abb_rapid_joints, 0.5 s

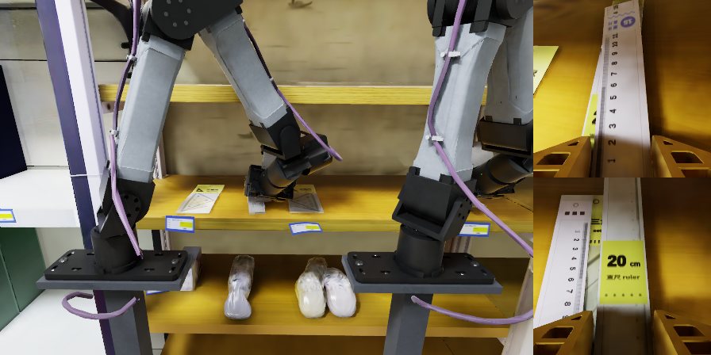R joints -59 92 33 2 -42 -48, 259 -440 32, 78 0 -62, 3 -100 3, 34. L joints -58 110 52 -19 -55 -57, 288 20 19, 76 31 -56, 21 -95 -24, 34. Camera -414 -8 282, 95 2 -31, 2 -100 0
T_ROB_R: MoveAbsJ [-58.5,92.1,33.0,2.2,-41.8,-47.9], vmax, fine, tool0;
T_ROB_R: g_MoveTo 34.3;
T_ROB_L: MoveAbsJ [-58.1,110.0,51.9,-18.6,-54.5,-56.9], vmax, fine, tool0;
T_ROB_L: g_MoveTo 33.8;

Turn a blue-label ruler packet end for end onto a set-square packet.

T_ROB_R: MoveAbsJ [-58.6,92.5,32.9,0.9,-42.7,-47.9], vmax, fine, tool0;
T_ROB_R: g_MoveTo 30.3;
T_ROB_L: MoveAbsJ [-58.8,109.5,53.4,-22.0,-52.0,-57.9], vmax, fine, tool0;
T_ROB_L: g_MoveTo 29.9;
